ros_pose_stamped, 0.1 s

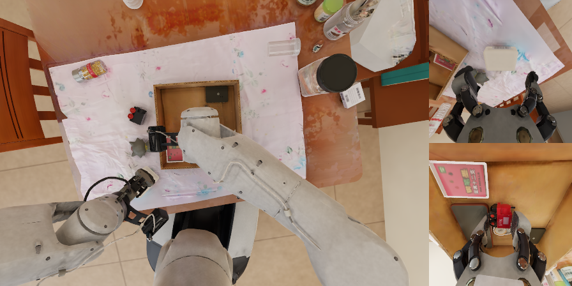R 392 101 40, -4 17 -98, 97 26 0, 48. L 187 233 83, -2 -3 -100, -85 53 0, 104. Camera 444 44 706, -13 -2 -99, 18 -98 0
right_pose: {position: {x: 0.3918, y: 0.1014, z: 0.0401}, orientation: {x: -0.606, y: -0.790, z: -0.056, w: 0.069}}
right_gripper: {position: 0.0479}
left_pose: {position: {x: 0.1874, y: 0.2335, z: 0.0830}, orientation: {x: 0.483, y: -0.876, z: 0.010, w: 0.016}}
left_gripper: {position: 0.1037}

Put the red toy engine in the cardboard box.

right_pose: {position: {x: 0.3916, y: 0.1014, z: 0.0388}, orientation: {x: -0.606, y: -0.790, z: -0.055, w: 0.070}}
right_gripper: {position: 0.0634}
left_pose: {position: {x: 0.1873, y: 0.2335, z: 0.0829}, orientation: {x: 0.483, y: -0.875, z: 0.010, w: 0.016}}
left_gripper: {position: 0.1046}
